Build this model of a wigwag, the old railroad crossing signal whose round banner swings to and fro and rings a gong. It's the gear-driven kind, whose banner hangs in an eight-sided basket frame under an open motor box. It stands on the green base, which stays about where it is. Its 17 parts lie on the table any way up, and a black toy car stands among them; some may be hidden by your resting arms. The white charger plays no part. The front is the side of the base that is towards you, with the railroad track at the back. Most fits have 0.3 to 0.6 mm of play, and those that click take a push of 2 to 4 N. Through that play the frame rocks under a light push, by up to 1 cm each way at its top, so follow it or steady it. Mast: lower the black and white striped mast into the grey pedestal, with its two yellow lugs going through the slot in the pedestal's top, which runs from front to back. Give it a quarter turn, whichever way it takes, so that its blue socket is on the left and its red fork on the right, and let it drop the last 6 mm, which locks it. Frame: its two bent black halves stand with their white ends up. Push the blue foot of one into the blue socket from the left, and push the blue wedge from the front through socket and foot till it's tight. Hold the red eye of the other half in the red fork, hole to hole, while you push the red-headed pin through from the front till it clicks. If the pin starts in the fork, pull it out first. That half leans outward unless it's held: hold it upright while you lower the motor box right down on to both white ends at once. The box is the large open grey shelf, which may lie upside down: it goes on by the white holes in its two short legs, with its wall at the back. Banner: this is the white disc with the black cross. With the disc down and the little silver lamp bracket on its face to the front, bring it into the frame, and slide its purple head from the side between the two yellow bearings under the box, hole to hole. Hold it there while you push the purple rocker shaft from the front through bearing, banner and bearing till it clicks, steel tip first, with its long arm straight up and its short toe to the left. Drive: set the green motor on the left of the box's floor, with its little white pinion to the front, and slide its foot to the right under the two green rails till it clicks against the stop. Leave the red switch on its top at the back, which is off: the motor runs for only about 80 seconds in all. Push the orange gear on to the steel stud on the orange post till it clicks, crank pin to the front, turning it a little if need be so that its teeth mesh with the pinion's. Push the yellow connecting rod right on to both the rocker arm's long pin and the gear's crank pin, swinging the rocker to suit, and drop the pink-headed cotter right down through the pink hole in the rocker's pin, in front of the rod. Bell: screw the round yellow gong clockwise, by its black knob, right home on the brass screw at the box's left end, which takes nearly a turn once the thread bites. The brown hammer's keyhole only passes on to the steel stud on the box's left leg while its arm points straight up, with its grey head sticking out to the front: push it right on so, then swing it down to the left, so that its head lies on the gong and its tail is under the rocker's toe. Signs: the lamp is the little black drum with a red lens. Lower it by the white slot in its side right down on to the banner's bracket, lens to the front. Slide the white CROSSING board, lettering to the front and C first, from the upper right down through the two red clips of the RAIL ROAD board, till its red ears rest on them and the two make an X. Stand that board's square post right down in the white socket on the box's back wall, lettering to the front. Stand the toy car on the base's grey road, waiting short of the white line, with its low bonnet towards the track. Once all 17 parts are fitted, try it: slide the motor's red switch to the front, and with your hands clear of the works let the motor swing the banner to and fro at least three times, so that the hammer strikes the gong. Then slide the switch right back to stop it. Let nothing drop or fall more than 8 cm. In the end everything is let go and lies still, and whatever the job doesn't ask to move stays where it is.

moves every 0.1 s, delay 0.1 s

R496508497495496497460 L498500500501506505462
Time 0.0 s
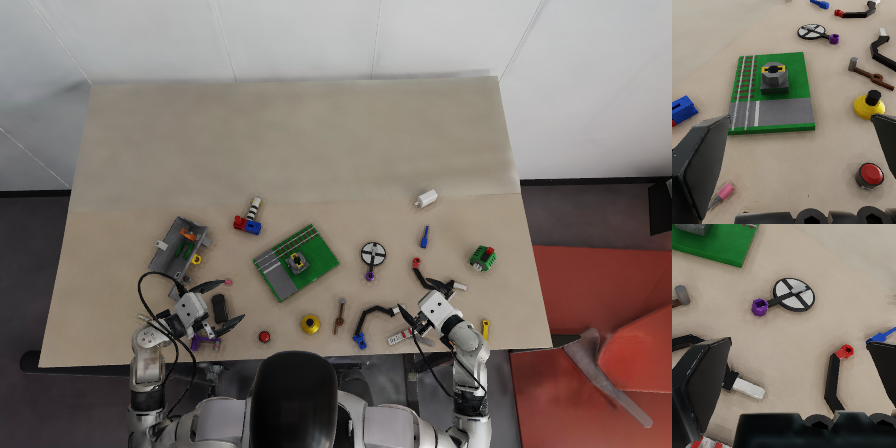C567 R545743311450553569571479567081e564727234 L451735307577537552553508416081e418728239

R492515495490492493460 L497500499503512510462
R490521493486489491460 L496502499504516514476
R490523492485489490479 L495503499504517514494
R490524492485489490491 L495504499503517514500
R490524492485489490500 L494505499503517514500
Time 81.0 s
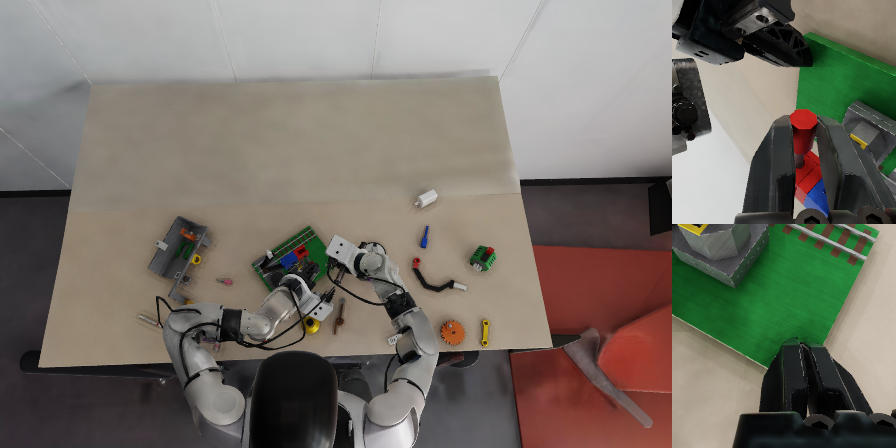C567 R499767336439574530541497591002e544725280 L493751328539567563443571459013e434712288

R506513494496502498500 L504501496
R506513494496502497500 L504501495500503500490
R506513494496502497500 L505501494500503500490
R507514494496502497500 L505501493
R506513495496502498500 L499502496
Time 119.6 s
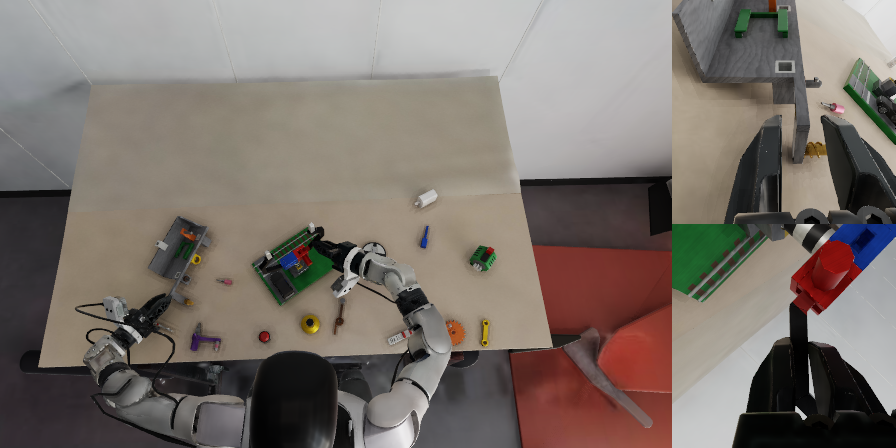C567 R492746342421535551442430459010e549719281 L408758315554529579576443469022e413718256

hold
hold
hold
hold
L502501503
L503501506
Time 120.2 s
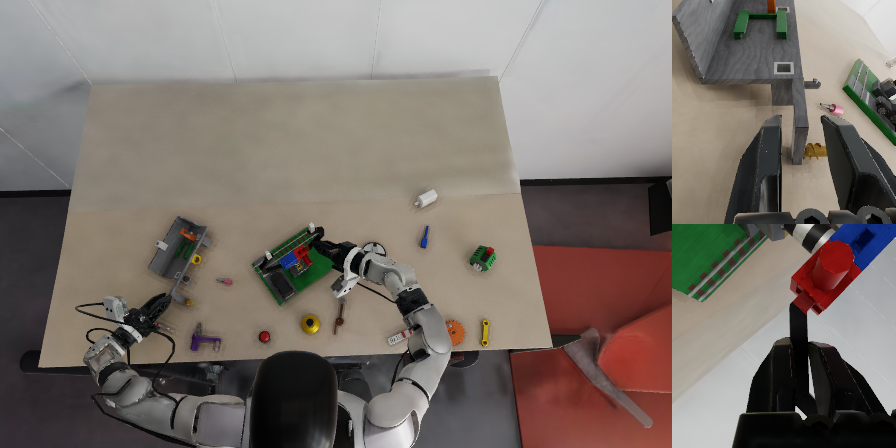C567 R492746342421535551442430459010e549719281 L408758315554529579576443469022e413718256

L503502505
L503504505
L504505505
L505504505
L504505504
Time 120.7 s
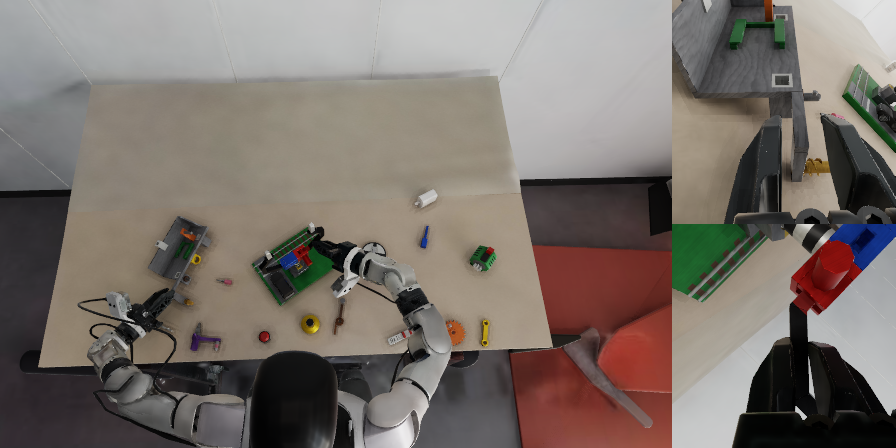C567 R492746342421535551442430459010e549719281 L409757318554527580576443468022e414719258

L505505505
L505504505
L504504504
L504504504
L505504504
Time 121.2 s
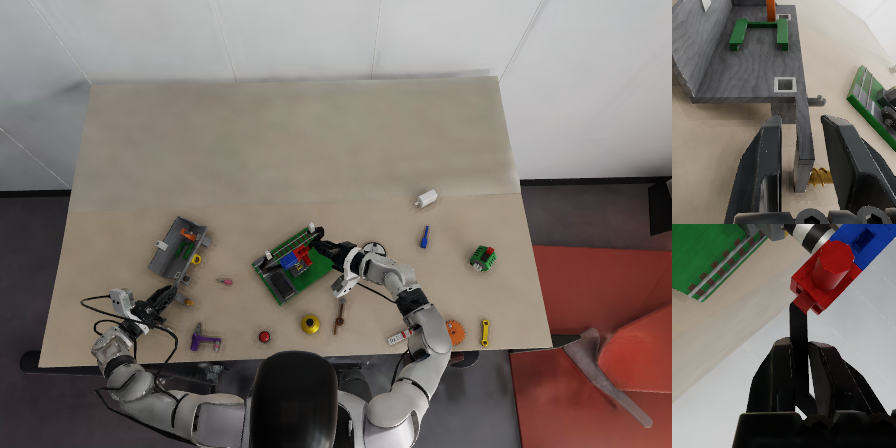C567 R492746342421535551442430459010e549719281 L410758320553528580576443469022e414719259

L505505503
L504504502
L503503502
L503502501
L502502501
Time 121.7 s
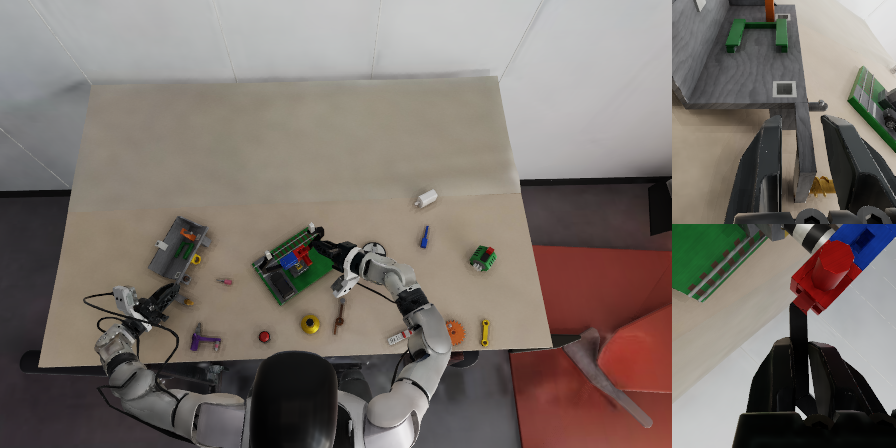C567 R492746342421535551442430459010e549719281 L411759321554528580576443469022e415720259

L502502500
L501502500
L502502499
hold
hold
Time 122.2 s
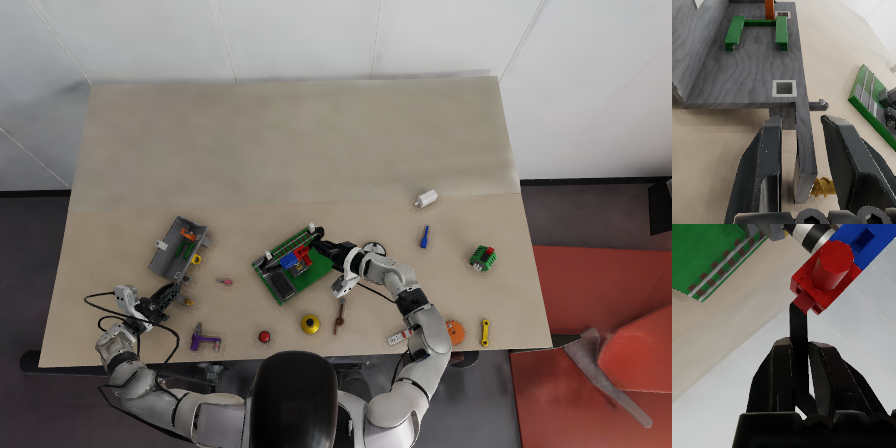C567 R492746342421535551442430459010e549719281 L412760321554529579576443469022e415720260

hold
hold
L499500500500499500478
L499500500500499500478
L499499501501500500490
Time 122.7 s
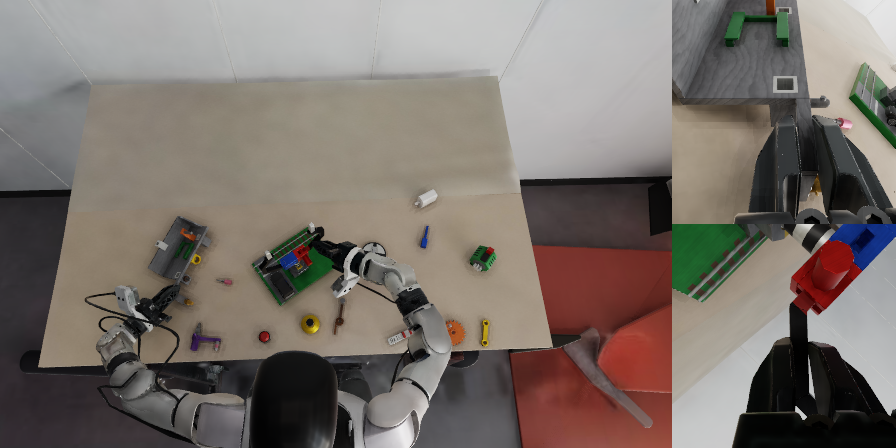C567 R492746342421535551442430459010e549719281 L412760321554529579576443469009e415720259

L499499501501499500493
L499499500500500500493
L501499500500500500493
hold
hold
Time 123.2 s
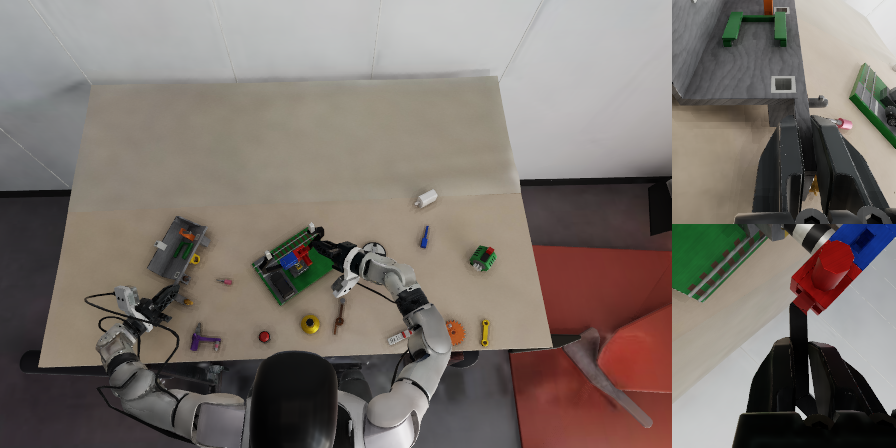C567 R492746342421535551442430459010e549719281 L412760321554529579576443469008e415720259

hold
hold
L500494500
L500489500
L502485501
L503482503
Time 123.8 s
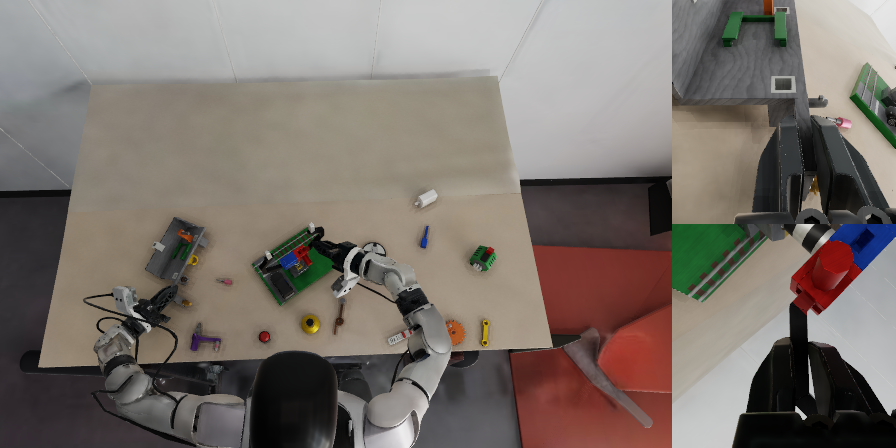C567 R492746342421535551442430459010e549719281 L411759320552531579577443471008e413718257

L502481503
L502481503
L502486503
L502491503e500502497
L501495503e501505498
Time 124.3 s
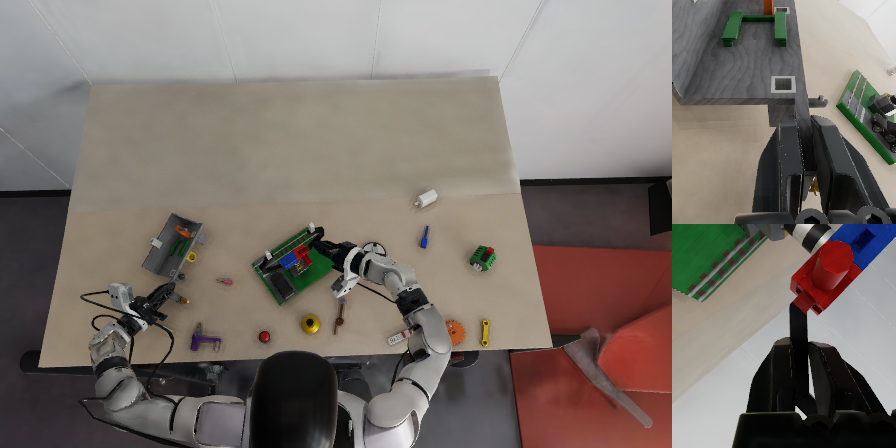C567 R492746342421535551442430459010e549719281 L411753321553530579576442471008e411713255

L500496502
L500496502
L501498501
hold
hold
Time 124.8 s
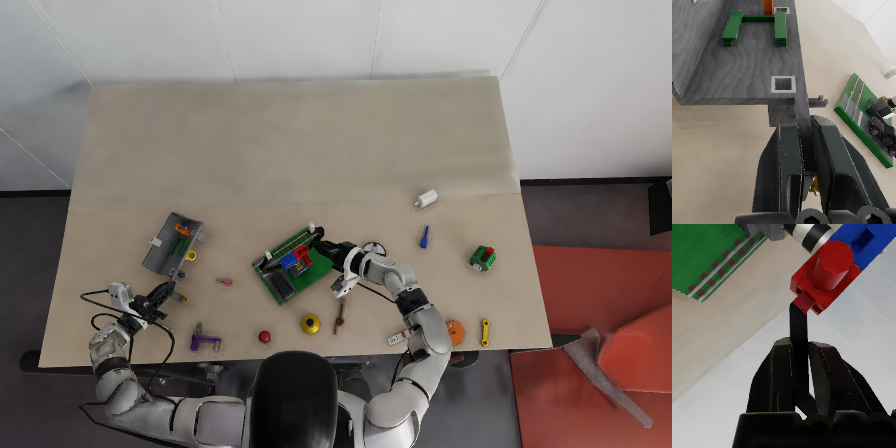C567 R492746342421535551442430459010e549719281 L411752321553529580577443470008e411714254

hold
hold
hold
hold
L507492504502503502493
L514485509504506504493
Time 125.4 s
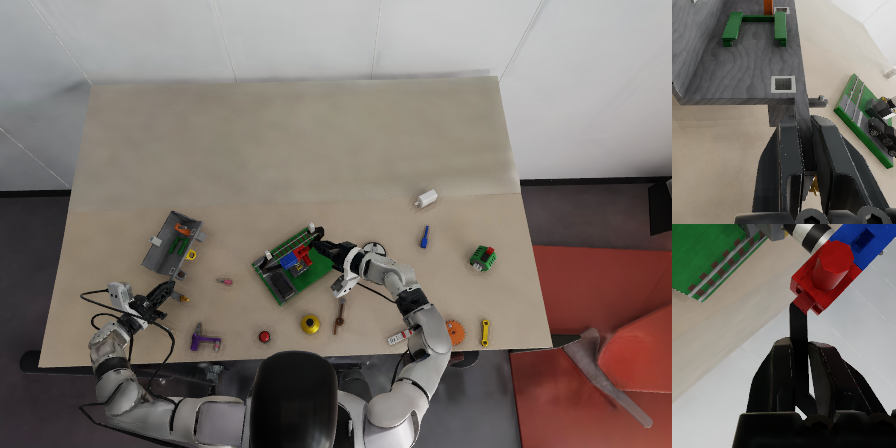C567 R492746342421535551442430459010e549719281 L412751321553529579577444469008e411713254

L522477513506509507493
L525472515507509509493
L531466515508511510493
L535463515509512511493
L538461513510513511493
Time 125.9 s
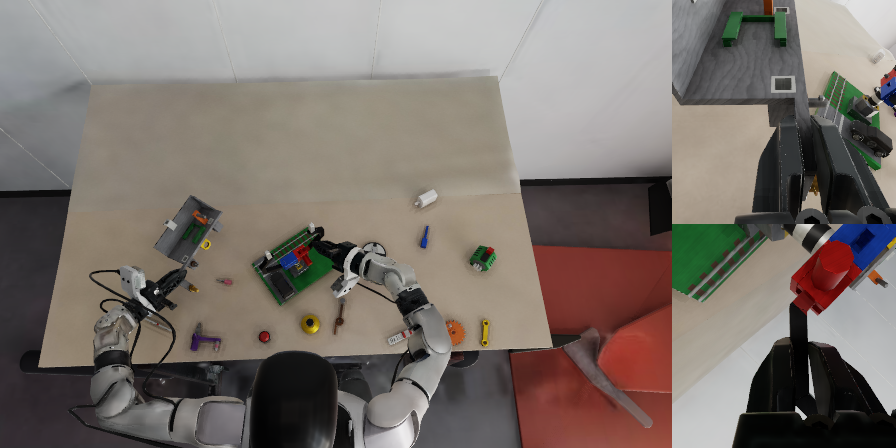C567 R492746342421535551442430459010e549719281 L422742326561529574577456454008e410707254

L540460512510513512493e500484501
L542458509510514512493e500485501
L543456507511514512493
L542458503511514513493
L542459501511513512493
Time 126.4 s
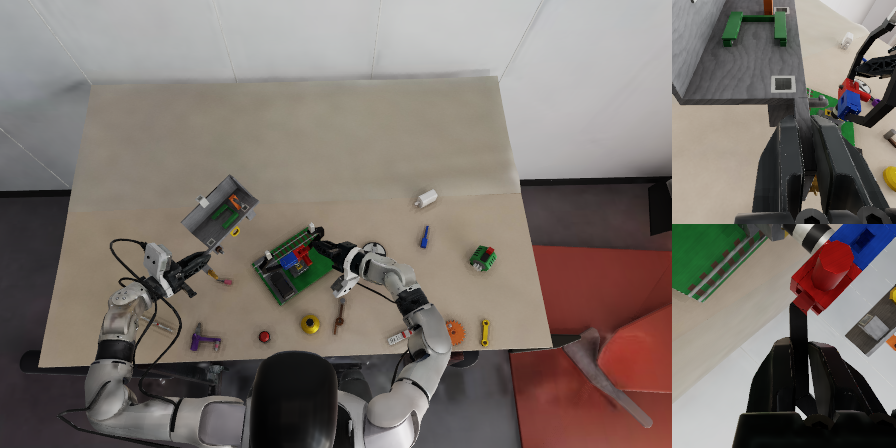C567 R492746342421535551442430459010e549719281 L440725329570531564571477434008e410699254

L540462497509512511493
L538465496508511510493
L534470494507510510493
L530475494506508509493
L516491496502504506493
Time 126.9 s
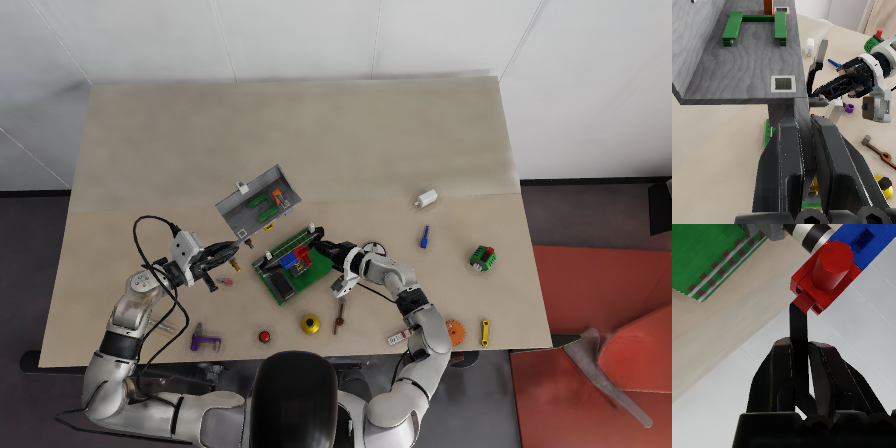C567 R492746342421535551442430459010e549719281 L458708327578533554558498418008e411694257

L505499499
L498502501
L499499502
L499498502
L499497502
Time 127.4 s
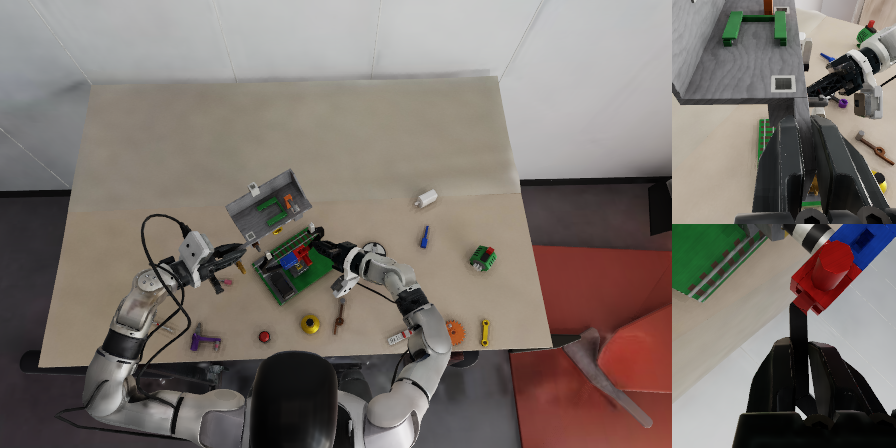C567 R492746342421535551442430459010e549719281 L461707325578536551555500417008e411694258

L499497502
L499498502
L500498501
hold
hold
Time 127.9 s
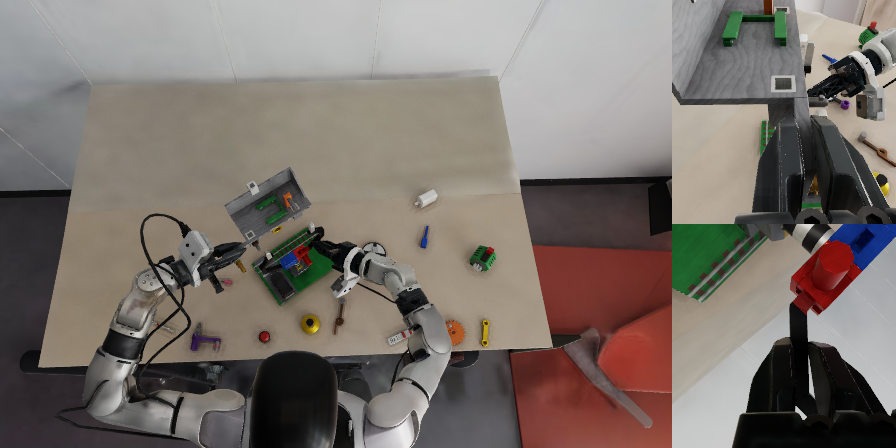C567 R492746342421535551442430459010e549719281 L460707326577536552556501417008e411694258

hold
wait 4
L503501497
R499500500501500499491 L507502495
L511502492
R499499500501500498491 L513499492502501498493
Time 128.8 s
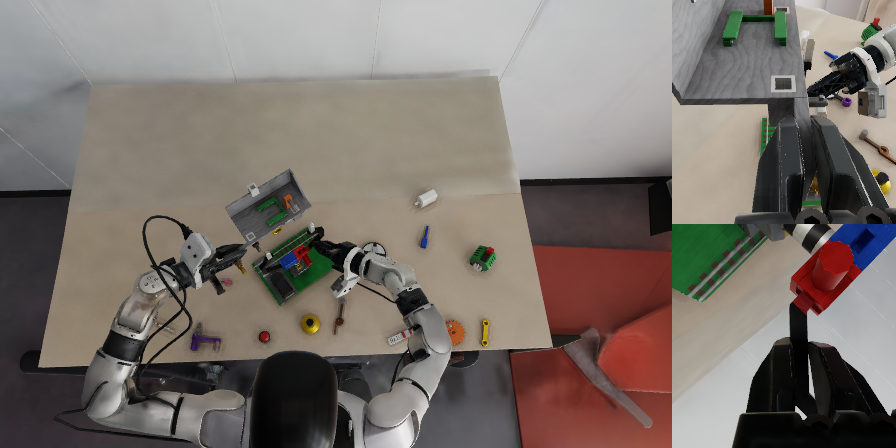C567 R492746341421535551442430458010e549719281 L462708324577537553556501417008e411692257

L509498494
L509496495502502498493
L509495496502501498493
L508498496
L508499495
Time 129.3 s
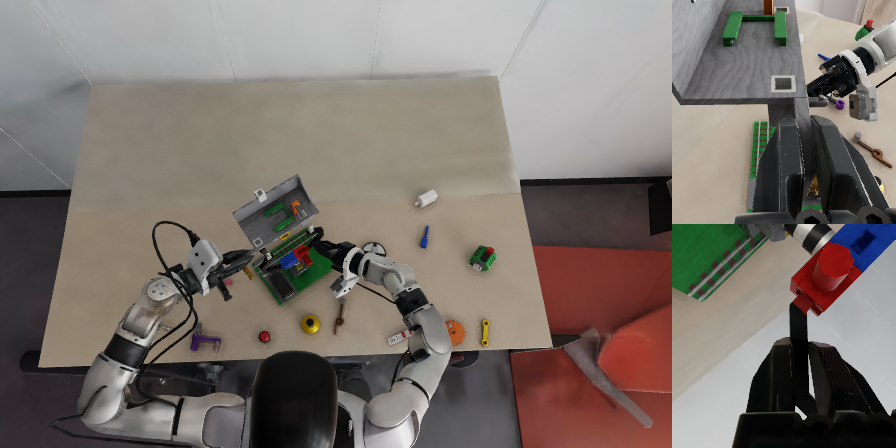C567 R492746341422536551441431458010e549719281 L464709322577536553556502417008e411690255

L509497495501501498493
L509498494e497510500
L506498496
hold
hold
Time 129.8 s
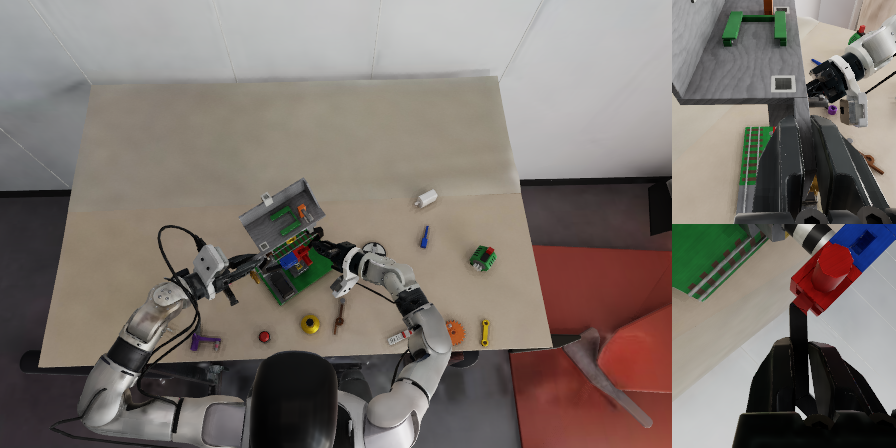C567 R492746341422536551441431458010e549719281 L467708320578534552555502417008e411691254

hold
hold
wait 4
L499500501
hold
L499501501
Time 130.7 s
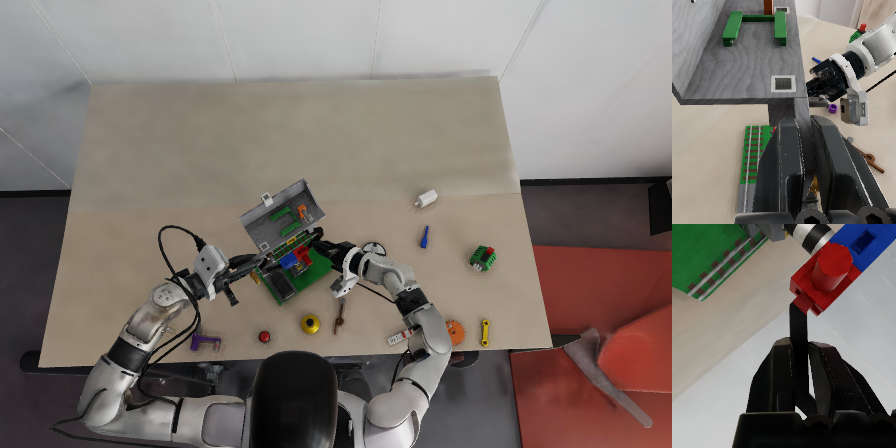C567 R492746341422536551441431458010e549719281 L467708320578534552555502417008e411691254

hold
L499501501501501499493
L499502500
L499502500
L500502500
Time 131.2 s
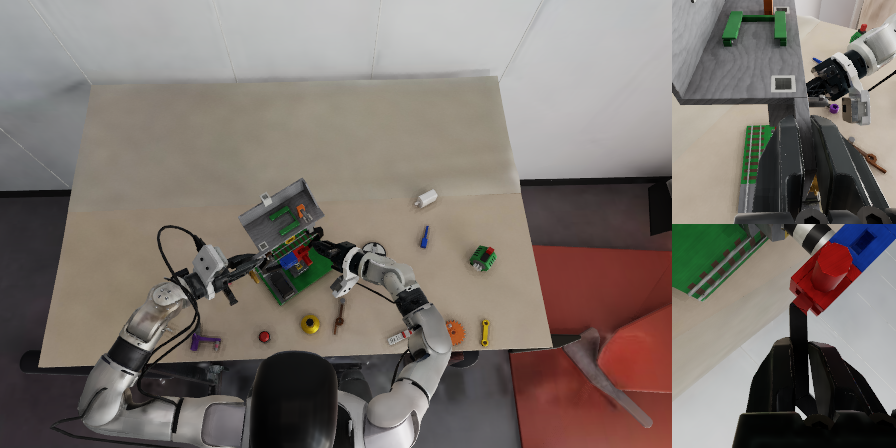C567 R492746341422536551441431458010e549719281 L467710320578534552555501417008e411692254

hold
L501501500
L501503499
L501503499
L501504499
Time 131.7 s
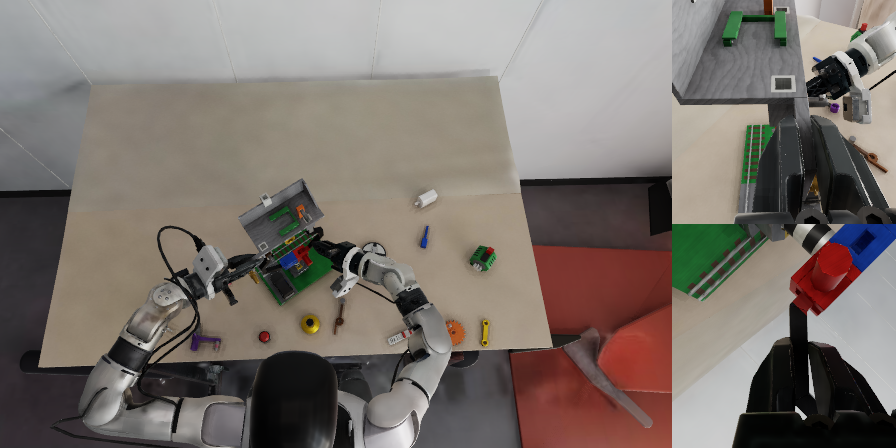C567 R492746341422536551441431458010e549719281 L467710321579533552555501417008e411693254

L501505500
L501506500
L501507500
L500507500
L500508500
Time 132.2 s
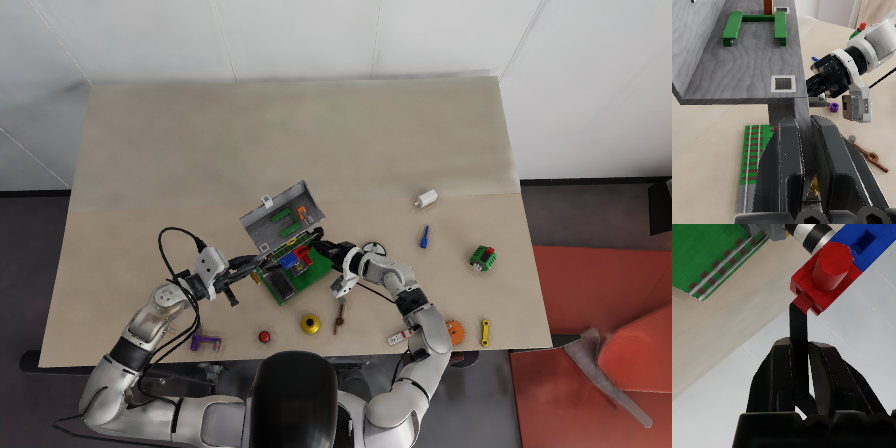C567 R492746342422536551441431458010e549719281 L467711321579532552554502416008e411694254

L500509499
L500510499
L500511499
L499513499497499502493
L499514499497499502493
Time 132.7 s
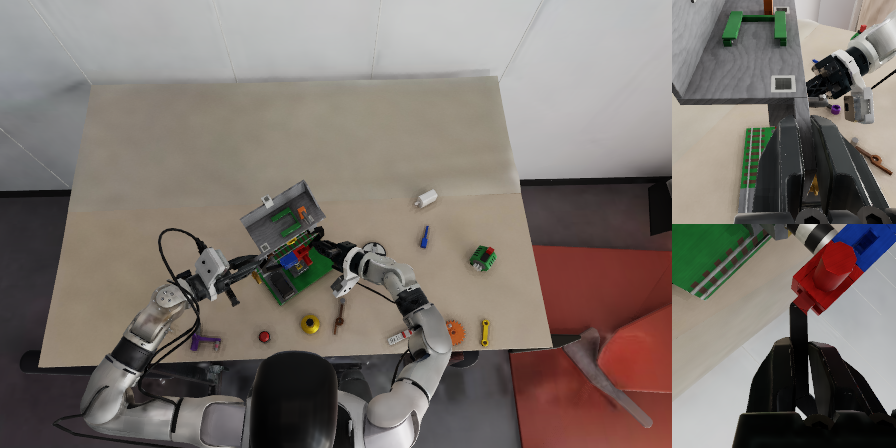C567 R492746342422536551440431458010e549719281 L467712321580530553554503416008e410695254

L500500500500500500493
L500500500
hold
hold
hold
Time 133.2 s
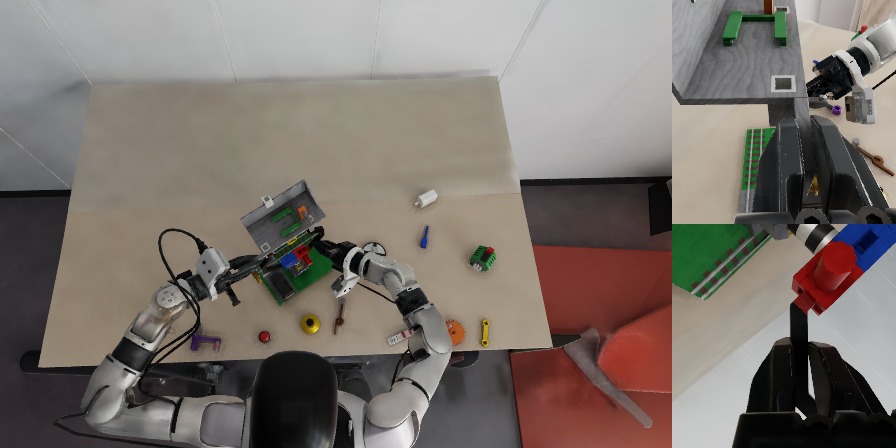C567 R492746342422536551440431458010e549719281 L467712321580530553554503416008e410695255

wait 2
L500502499498500502493
L500502499497500502493
L500502499497500502493
L500503499496500501493
L500503499496500502493
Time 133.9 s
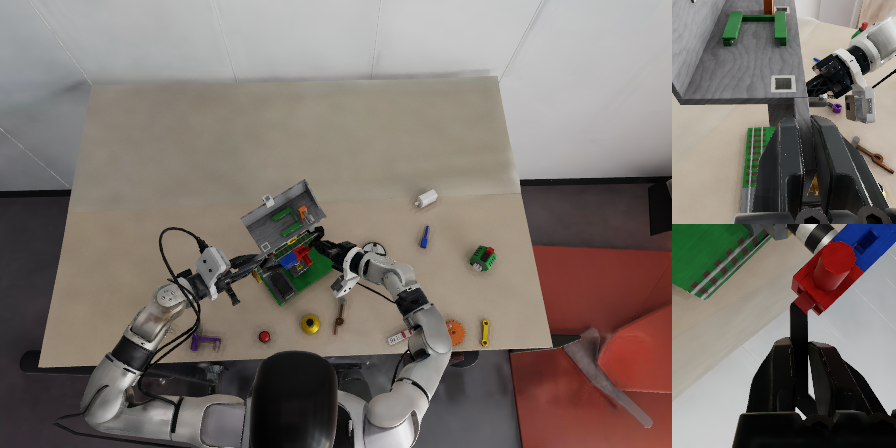C567 R492746342422536551440431458010e549719281 L468712321579532552554504416008e411695255

L500504499496499503493
L500505498496499503493
L500505498496500502493
L499503499
L501497500
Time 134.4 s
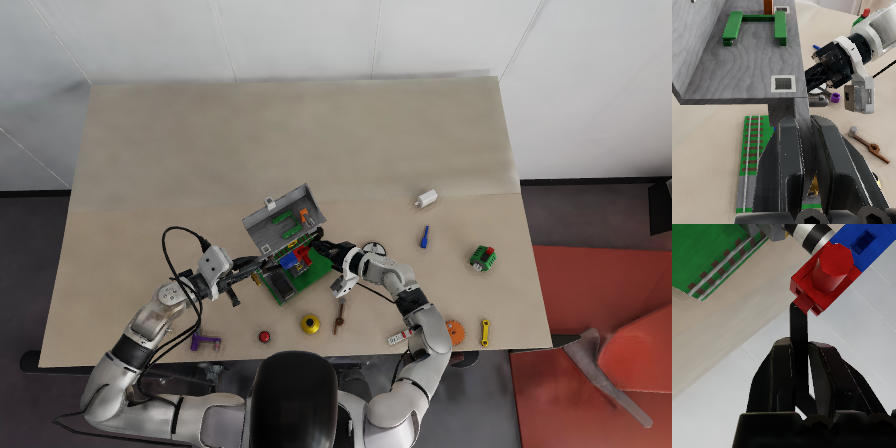C567 R492746341422536551441431458010e549719281 L467713321577538551554502416008e411694256

L500497501
L501497501
L501497501
L501498500
L500498500
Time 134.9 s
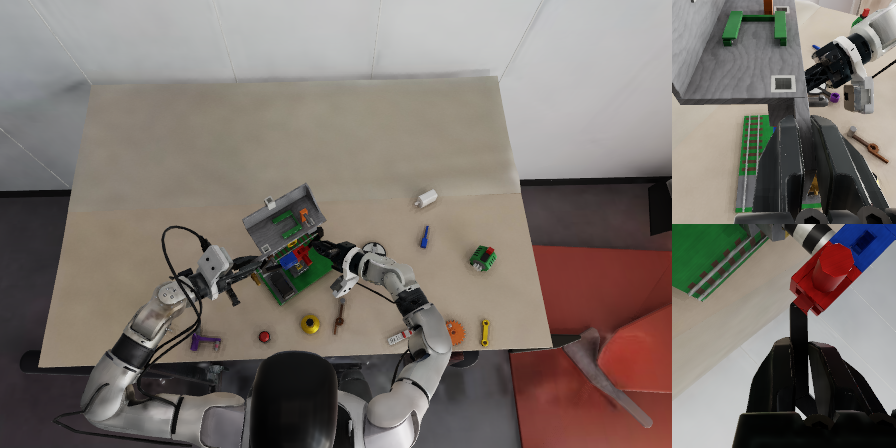C567 R492746341422536551441431458010e549719281 L467713321577538551554501416008e411694256

L500498500
L500497500
L500498500
hold
hold
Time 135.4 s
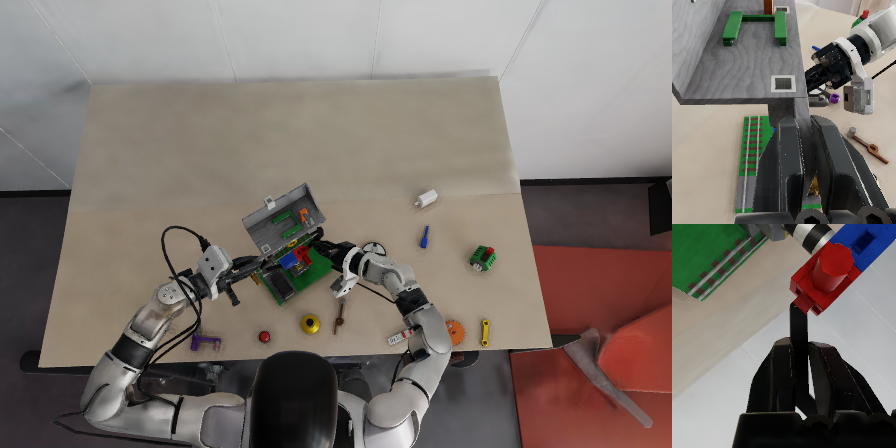C567 R492746341422536551441431458010e549719281 L467713321578537551554501416008e411693256

hold
hold
R501501500500500500514
R501501500500500500509
R501501501500500500505
R502502502
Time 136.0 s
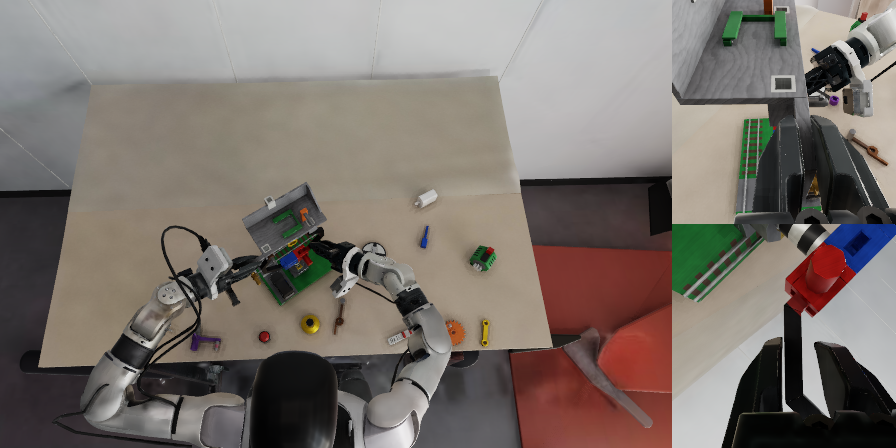C567 R491745341421535550442431457019e549719281 L468713321578536551554502416008e411693256

R502502501
R502502500
R502502500
R501502500
hold
hold
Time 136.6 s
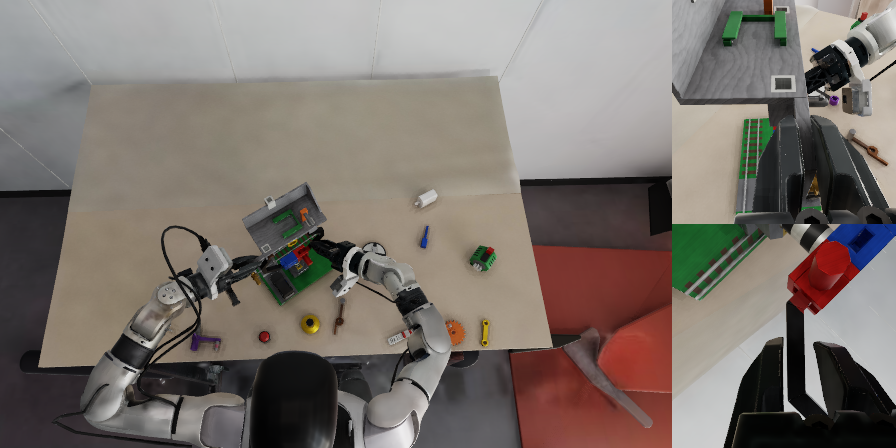C567 R491746342421535551441431458018e549719281 L468713321578537551554502416008e411694256

L500504500
L500506500
L500507500
L500508499
L501509499
L501509498
L501507499
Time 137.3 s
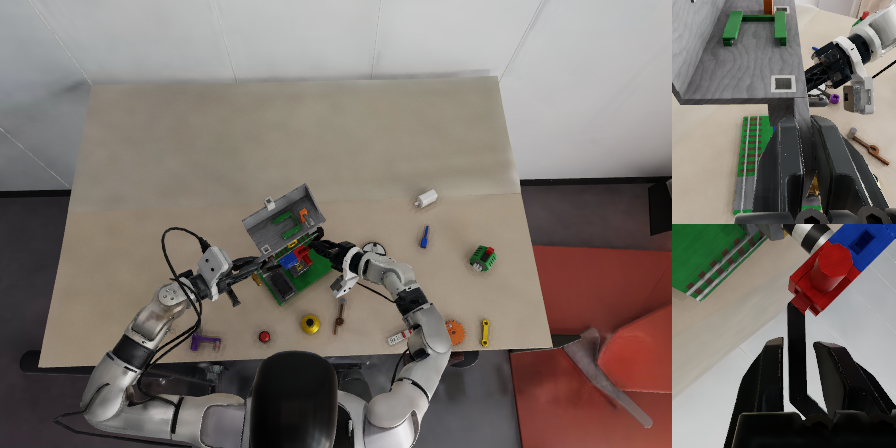C567 R491746342421535551441431458018e549719281 L467715321578536551555501416008e411694255

L500507499
L500507499
L500507499
L500506499
L501507499
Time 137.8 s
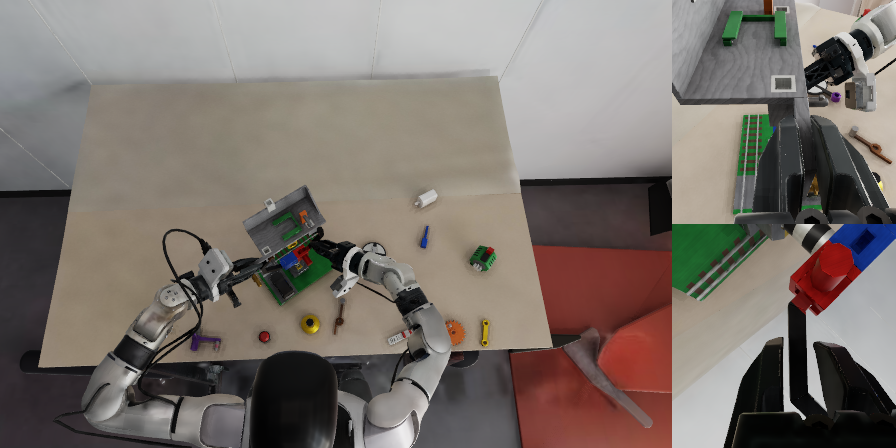C567 R492746342421535551441431458018e549719281 L467716321578536551555501416008e411695255

L500507499
L500507499
L500506499
L500507498
L500506498
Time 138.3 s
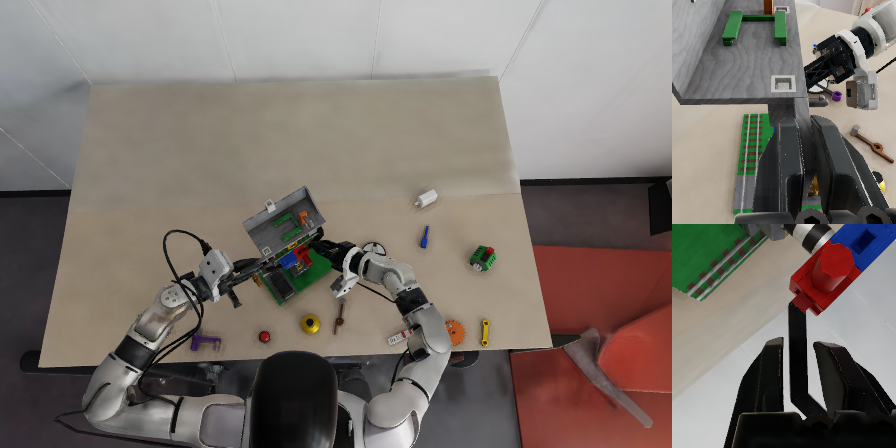C567 R492746342422536551441431458018e549719281 L467717321578535552555501416008e410696255

L500506498
L500505499
L500505499
L500505498
L500505498
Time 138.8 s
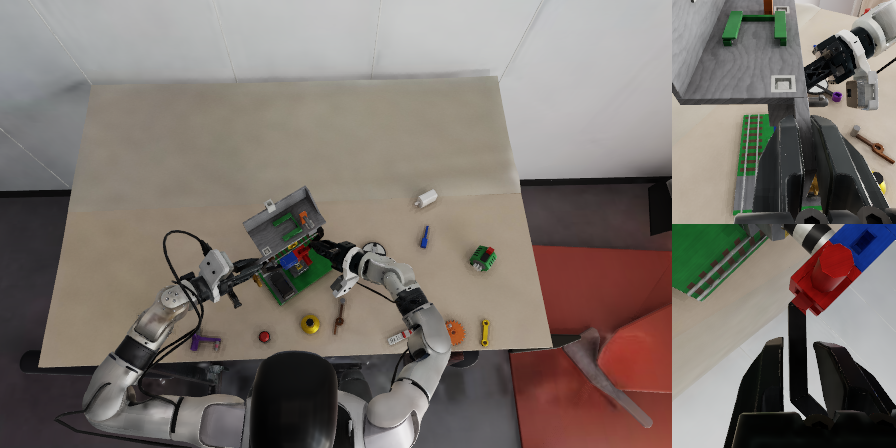C567 R492746342422536551441431458018e549719281 L467717321578535552555502416008e410696255

L500505498
L500505499
L500504499
L500500500500500500493
hold
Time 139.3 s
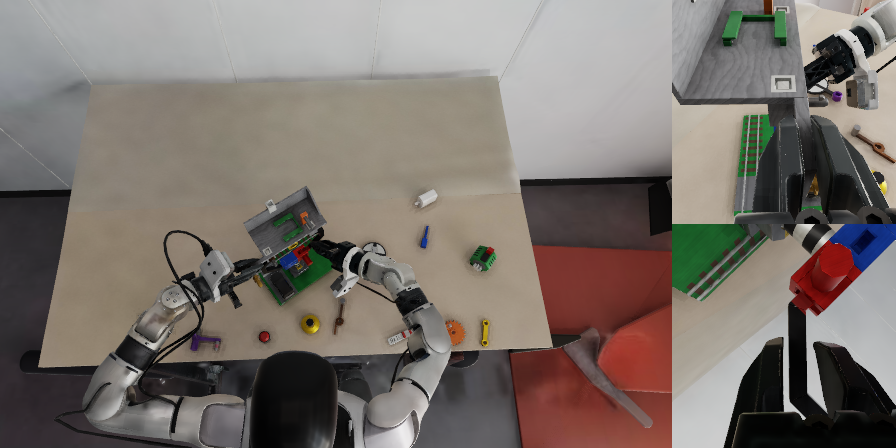C567 R492746342422536551441431458018e549719281 L468717321578535551554503416008e410696255

hold
hold
L500500500500500500518
L500500500500500500518
L501498501501500500513
